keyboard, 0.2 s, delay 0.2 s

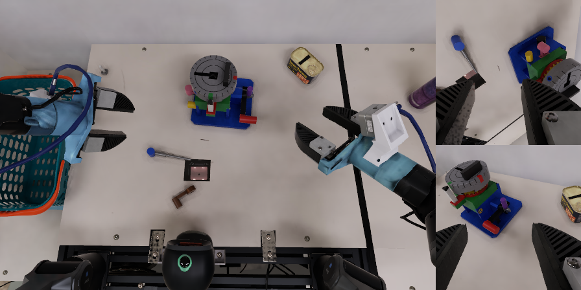R 193 490 197, -55 44 71, 83 19 52, 69. L -203 497 200, 46 84 29, 35 -46 81, 48. Camera 685, -1 96 29, 100 1 0

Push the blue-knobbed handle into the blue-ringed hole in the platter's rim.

R> x1 L> a4 f23 s1 k5 q2 l2
